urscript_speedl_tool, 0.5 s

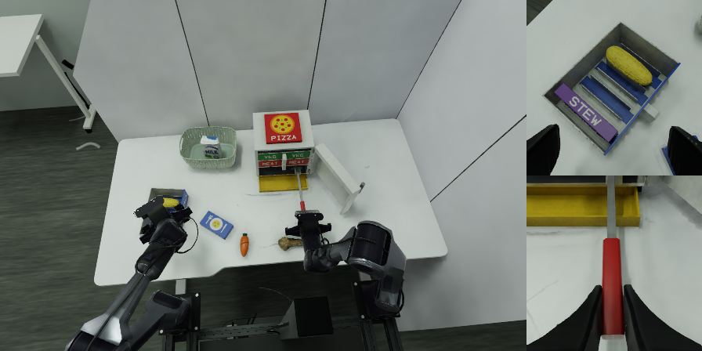R 123 989 381, -6 54 84, 100 -1 8, 14. L -313 859 322, -36 79 49, 80 0 59, 78. Camera 1038, -2 88 48, 100 2 0

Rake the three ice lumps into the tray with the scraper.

speedl(in_tool([-0.016, 0.000, -0.026, 0.00, 0.00, 0.00]), a=5) # right
rq_move(255) # right
speedl(in_tool([0.000, 0.000, 0.000, 0.00, 0.00, 0.00]), a=5) # left
rq_move(54) # left
